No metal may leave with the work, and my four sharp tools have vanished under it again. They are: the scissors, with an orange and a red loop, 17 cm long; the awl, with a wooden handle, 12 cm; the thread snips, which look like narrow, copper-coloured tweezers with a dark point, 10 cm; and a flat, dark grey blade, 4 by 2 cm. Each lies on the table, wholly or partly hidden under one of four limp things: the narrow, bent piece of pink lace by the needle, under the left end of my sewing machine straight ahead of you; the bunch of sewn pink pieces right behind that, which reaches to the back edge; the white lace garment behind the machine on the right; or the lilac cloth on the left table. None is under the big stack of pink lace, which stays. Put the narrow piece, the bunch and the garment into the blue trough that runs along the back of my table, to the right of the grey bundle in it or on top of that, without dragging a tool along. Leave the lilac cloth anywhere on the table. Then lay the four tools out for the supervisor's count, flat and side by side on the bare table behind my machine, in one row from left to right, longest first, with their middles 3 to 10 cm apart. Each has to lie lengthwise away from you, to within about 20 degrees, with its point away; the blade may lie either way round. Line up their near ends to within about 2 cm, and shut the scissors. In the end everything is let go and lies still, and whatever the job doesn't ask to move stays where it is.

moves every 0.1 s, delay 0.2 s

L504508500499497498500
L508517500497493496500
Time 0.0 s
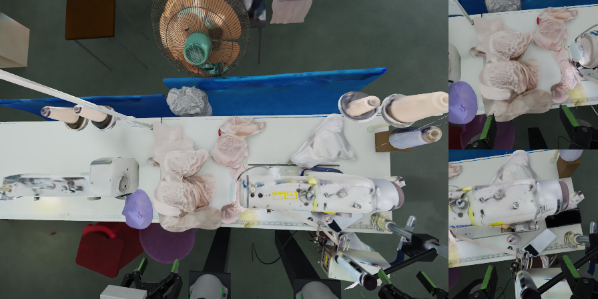C584 R604629179502588547600498499088e588585030 L449627180501587550600497503088e469585031

L513528501495490494492
L514531503495487494492
L510522503497491496494
L511521502497491496495
L513526500495488493495
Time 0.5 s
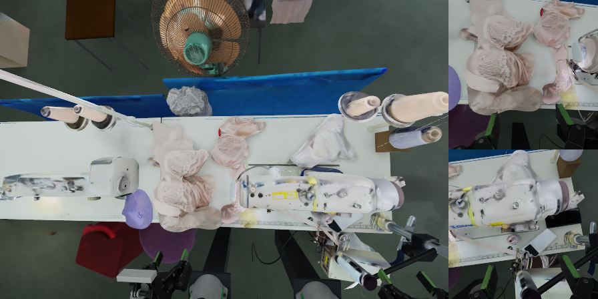C584 R604629179502588547600498499088e588585030 L455640181501590544597488522079e471582034

L511525501495491496500
L510522503497491496495
L512525501496488495495
L511524501496491497500
L511523503496490497495
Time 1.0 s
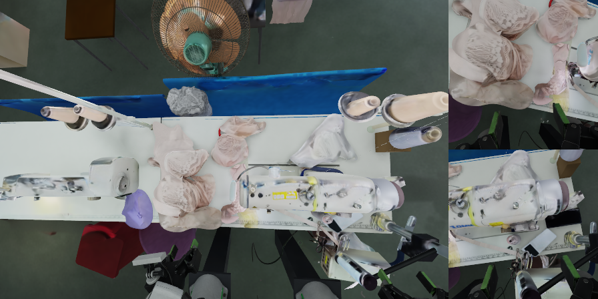C584 R604629179502588547600498499088e588585030 L461652180503593537590481540069e473578039

L512526501495487495495
L510523501497491496500
L510523502497491497500
L513526500496487496500
L512524500496490497500
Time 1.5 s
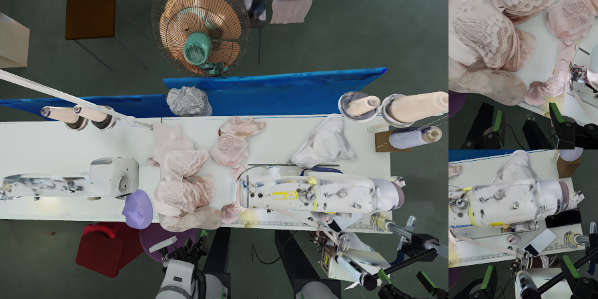C584 R604629179502588547600498499088e588585030 L467665181503595530577479560064e474571048

L510523502497490497492
L511526499496487496492
L510523500497491498494
L510523501497490498500
L512525498496486496500
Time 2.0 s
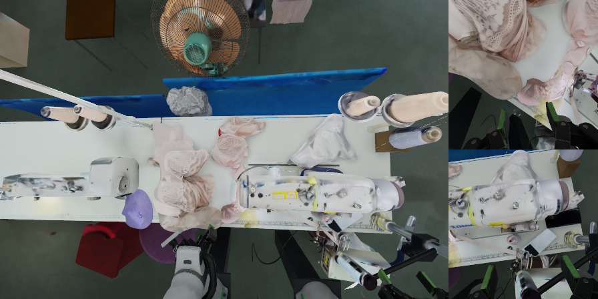C584 R604629179502588547600498499088e588585030 L473678181504597524563479575056e475566058

L510522498497491498500
L509523500498490498492e508493524
L511526497497485497492e508493527
L510523498497490498500
L509522499498490498500
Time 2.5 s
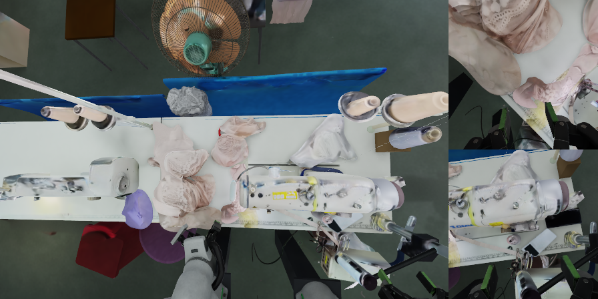C584 R604629179502588547600498499088e588585030 L479691179504598519543481588048e476562070

L511525497497486497500
L509523496498491499500
L507521499499491499494
L507518498498489498494
L511522496497490499500
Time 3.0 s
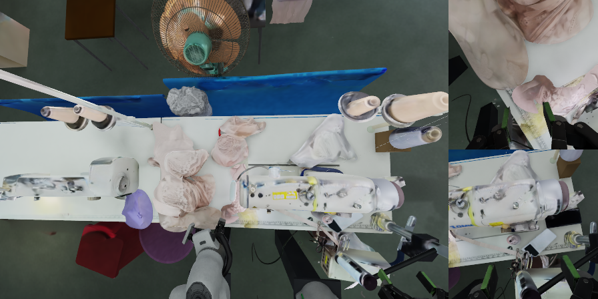C584 R604629179502588547600498499088e588585030 L482701178504599516526483595046e477559084

L505513500499494499500
L503509501499496500500
L503509499499495499500
L505512498499495499500
L504510500499495499500
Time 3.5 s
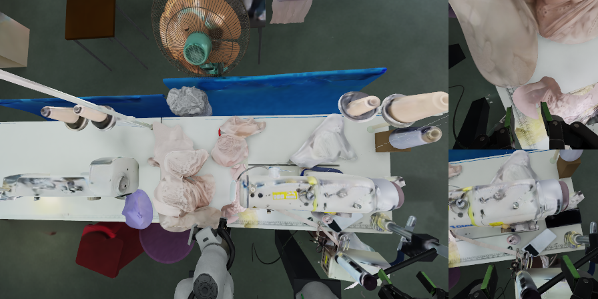C584 R604629179502588547600498499088e588585030 L486708176504599513514487598042e476559093

L503507499499496500500
L503506500500497500500
L502507499500497500500
L503508499499497500500
L502506500499497500500
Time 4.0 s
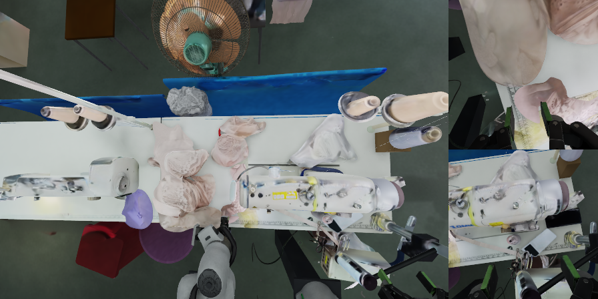C584 R604629179502588547600498499088e588585030 L488712176505599512506487599042e476559099

L501502501
hold
hold
hold
L500503500
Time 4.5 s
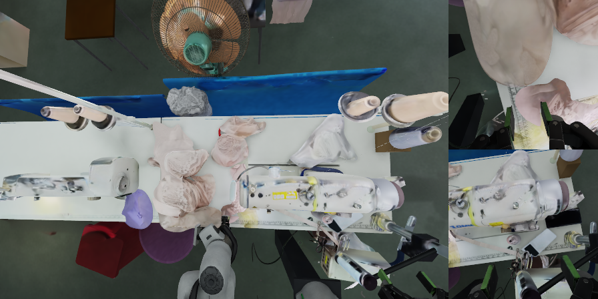C584 R604629179502588547600498499088e588585030 L488713176504599512504488599042e475559103

L500506500
L500508500
L500508500
L500507500
L501507500
L501507500
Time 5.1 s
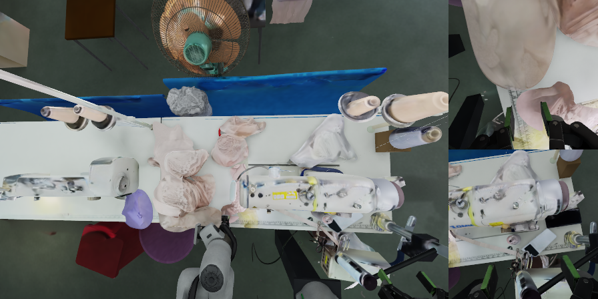C584 R604629179502588547600498499088e588585030 L488716176504599512504488599042e472560108

L500508500
L500507500
L500507500
L501508499
L500500500
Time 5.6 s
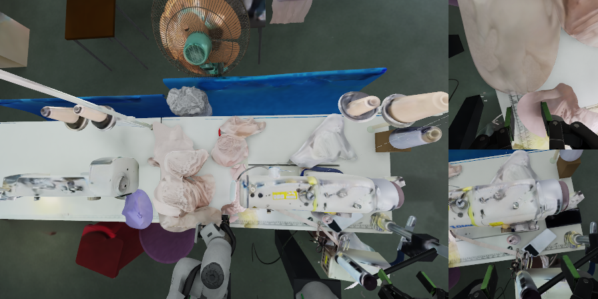C584 R604629179502588547600498499088e588585030 L487719176504599512504488599042e469561113

L500500500
hold
L500501499
hold
hold
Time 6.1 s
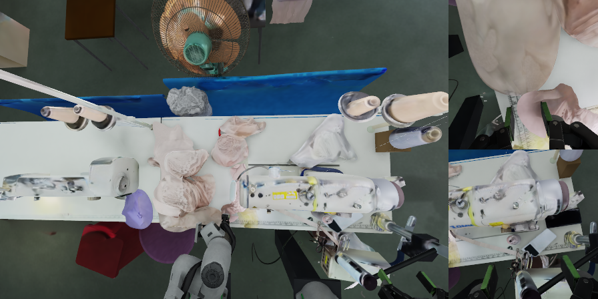C584 R604629179502588547600498499088e588585030 L488720176504599512504488599042e468561114

L500502499500500500493
L500503499500500500493
L500503499500500500461
L500503498500500500466
L500502497499500500469
L501502497499500500474
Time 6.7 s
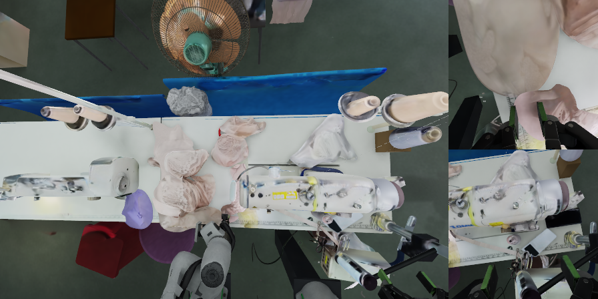C584 R604629179502588547600498499088e588585030 L487720177504599513504487599027e467561115

L501502498499500500475
L501502499500500500476
L500501499500500500477
L500501500500500500478
L500501500499500500478
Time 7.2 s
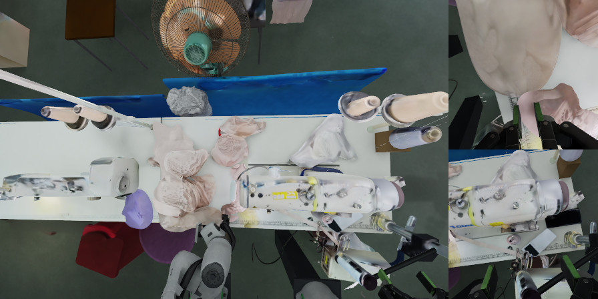C584 R604629179502588547600498499088e588585030 L488720176504599513504487599022e467561115

L500501500499500500479
hold
hold
hold
hold
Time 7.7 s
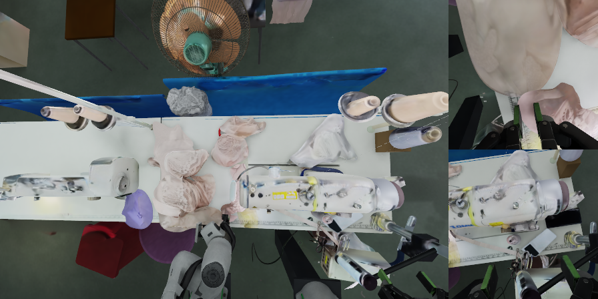C584 R604629179502588547600498499088e588585030 L488720176504599512504488599021e468561114

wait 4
L499495501
L498491501
L497482501
L496468503501501500484
L495457508501501500486
L491453514502500500486
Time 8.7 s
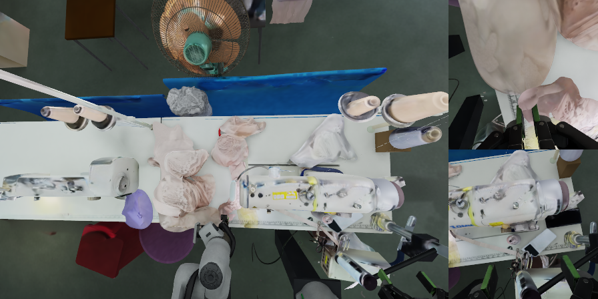C584 R604629179502588547600498499088e588585030 L486711178504599513504487599015e472560102

L489456519502500501486
L488458524503500501490
L487456526504500501490
L489456529504501501490
L492458529503502502490
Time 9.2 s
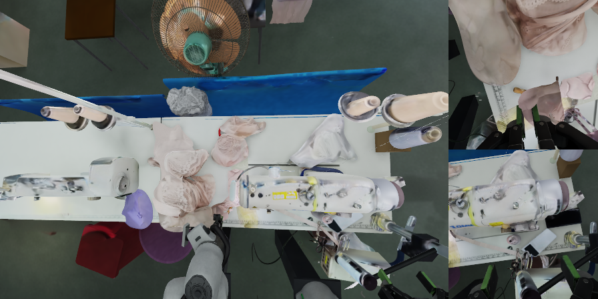C584 R604629179502588547600498499088e588585030 L481690188503598518503482598015e476559083

L496460533503503502490
L497460534503503502490
L498461535503504501490
L499462536503504501490e493497514
L500463537503504501490
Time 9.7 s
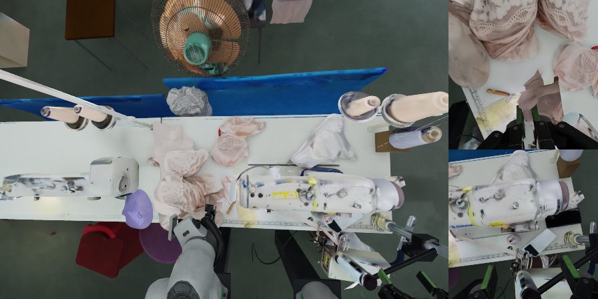C584 R604629179502588547600498499088e588585030 L478669205501597524509476597015e477559081

L501463536503504502490
L502461536503504502490
L500461536503503502490
L501478521
L501494506
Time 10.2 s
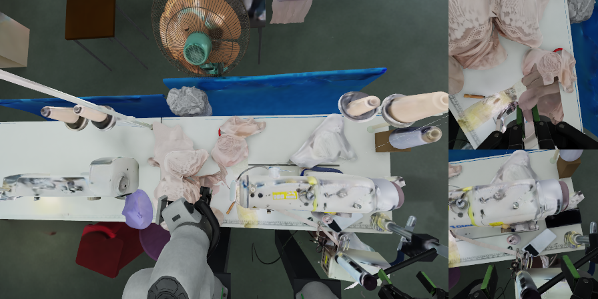C584 R604629179502588547600498499088e588585030 L477649224500595530516471594015e474558088

L501502497
L501497499
L501497499
L501498499
hold
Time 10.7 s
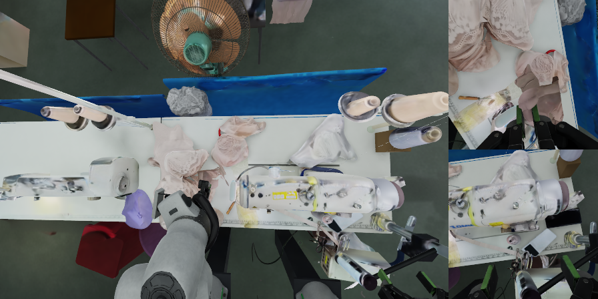C584 R604629179502588547600498499088e588585030 L477648226500595530517471594015e473558090

hold
hold
hold
hold
hold
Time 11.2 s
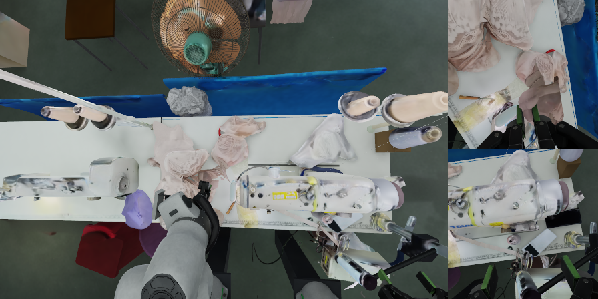C584 R604629179502588547600498499088e588585030 L477647226500595530517471594015e473558090

hold
hold
hold
hold
hold
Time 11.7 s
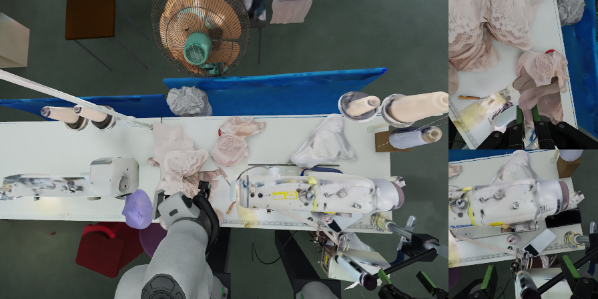C584 R604629179502588547600498499088e588585030 L477647226500595530517471594015e473558090

hold
hold
hold
hold
hold
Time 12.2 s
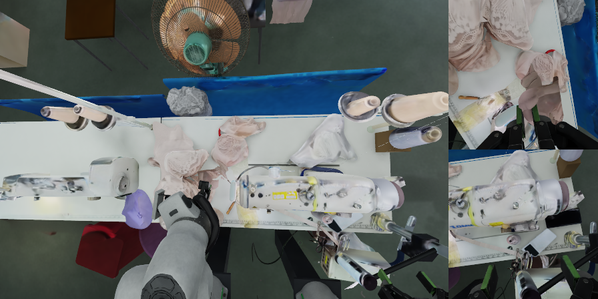C584 R604629179502588547600498499088e588585030 L477647226500595530517471594015e473558090

hold
hold
hold
hold
hold
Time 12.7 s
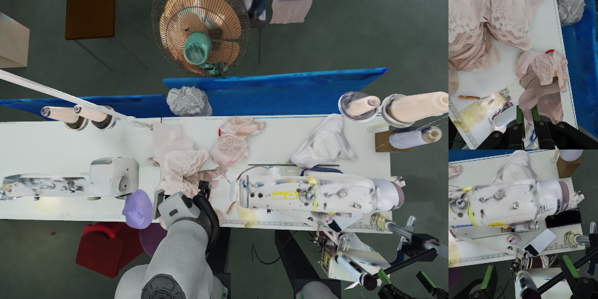C584 R604629179502588547600498499088e588585030 L477647226500595530517471594015e473558090

hold
hold
hold
hold
hold
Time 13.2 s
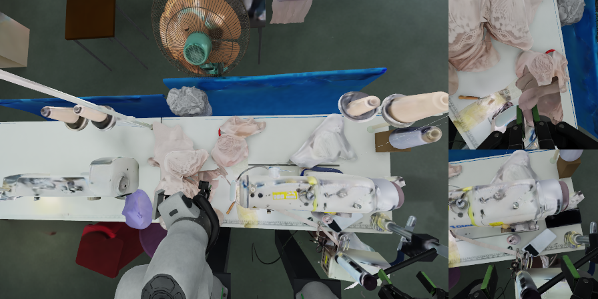C584 R604629179502588547600498499088e588585030 L477647226500595530517471594015e473558090

hold
hold
hold
hold
hold
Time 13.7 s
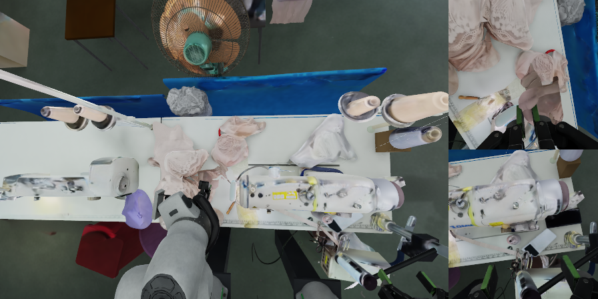C584 R604629179502588547600498499088e588585030 L477647226500595530517471594015e473558091

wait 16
L501496513500502500490
L503492526501503501490
L503491537502504501490
L503493536502504501490
L503491535502504500490
L502493524
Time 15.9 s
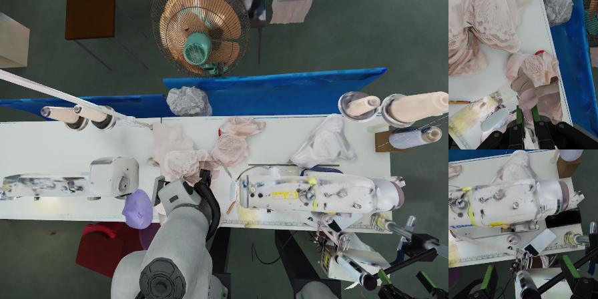C584 R604629179502588547600498499088e588585030 L478644238501594533522468592015e470558099

L502496525501503501490
L503496530502504501490
L505495538503504501490
L502498527
L504499525501502501490
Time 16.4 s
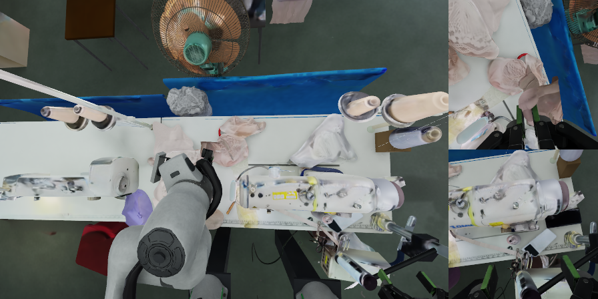C584 R604629179502588547600498499088e588585030 L480641255502593537528464589015e466561113

L506498528502503501490
L507499538502504500490
L504502527
L507500525502502500490
L510498528503502501490
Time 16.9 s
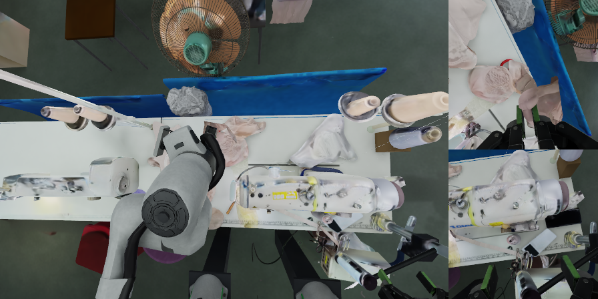C584 R604629179502588547600498499088e588585030 L482641268504592539533462586014e463565125

L512500536503503501490
L506504527
L507501524502501500490
L511498527504502500490
L516501535504502500490
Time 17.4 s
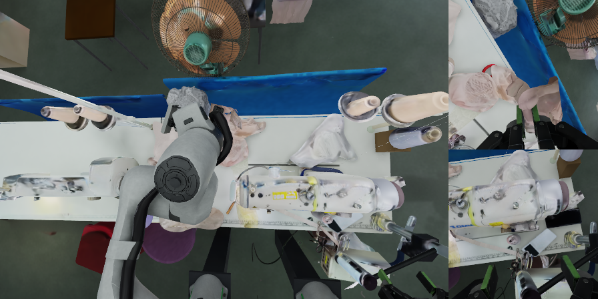C584 R604629179502588547600498499088e588585030 L487641281505590543537458583014e462572137

L509504526
L508501524502501500490
L511498526503502500490
L516501534504502500490
L510504526
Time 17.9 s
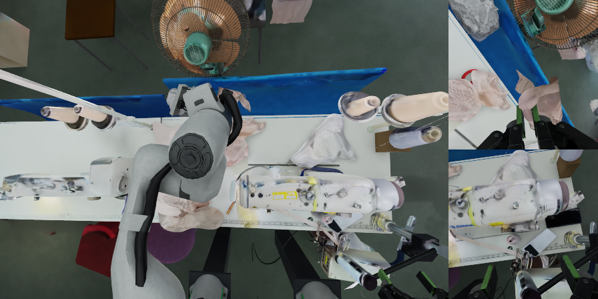C584 R604629179502588547600498499088e588585030 L494641295507587549539453579014e463580147

L508506523502501500490
L509509525503502500490
L515515531504502500490
L510512523
L504515514
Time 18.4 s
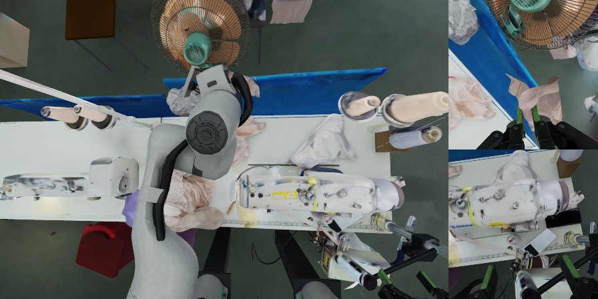C584 R604629179502588547600498499088e588585030 L502647310509584553542448574014e466593158

L500523510501500500490
L504535514
L504524512
L500520506
L498524501
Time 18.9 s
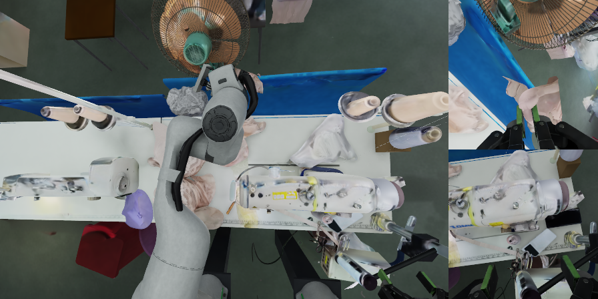C584 R604629179502588547600498499088e588585030 L504659316510583555542447573014e469602164

L498538501
L499527503
L498522502
L498526501499500501490
L499537502
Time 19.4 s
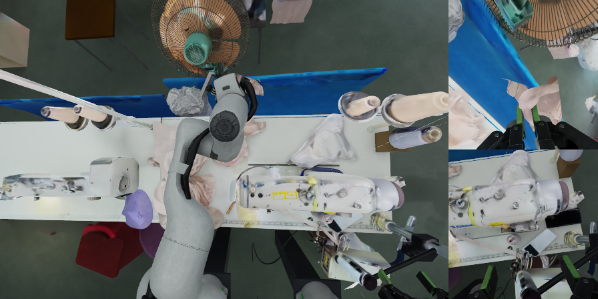C584 R604629179502588547600498499088e588585030 L504673315509584554543448574014e469609167

L499527504
L498522503
L498526501
L500537501
L500527503e506516504
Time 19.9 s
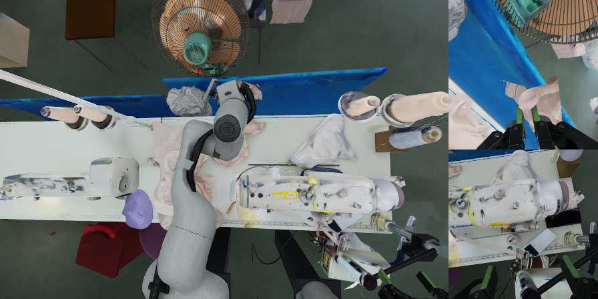C584 R604629179502588547600498499088e588585030 L505690316509584553543448574014e471615169

L498522503499499500490e507516504
L499526502
L500538502
L498528504
L498522503
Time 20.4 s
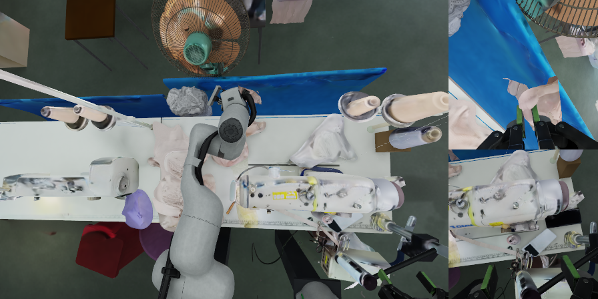C584 R604629179502588547600498499088e588585030 L506704316509585552543449575014e473623171

L498523502
L499531502
L499527503
L498511503
L498507502
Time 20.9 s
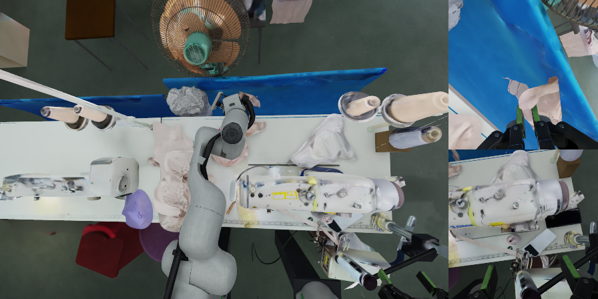C584 R604629179502588547600498499088e588585030 L506718316510584553543449574014e474634172

L498511501
L498515501
L498511502
L497506502499500500490
L498506501
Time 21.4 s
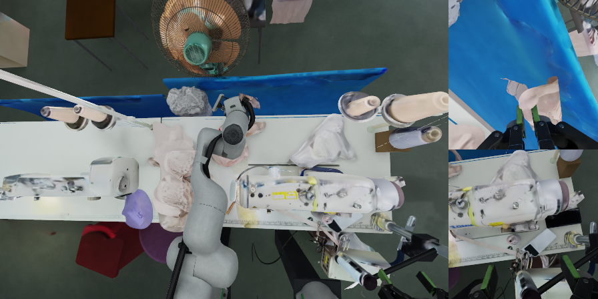C584 R604629179502588547600498499088e588585030 L506723316509584553543449574014e475640172

L499507501
L499508501
L498506501
L497503501500500500527
L498501501500500500527
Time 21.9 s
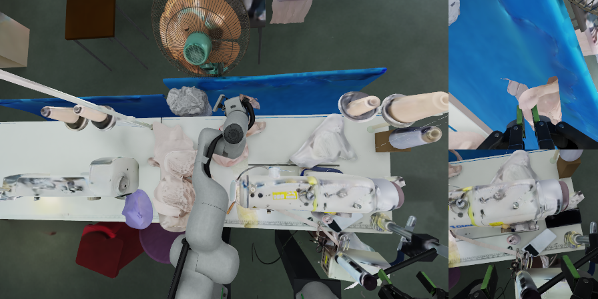C584 R604629179502588547600498499088e588585030 L506726317509585552543449575014e475643172

L498501501500500500525
L498502500500500500516
L497502500499500500508
L498501500
hold
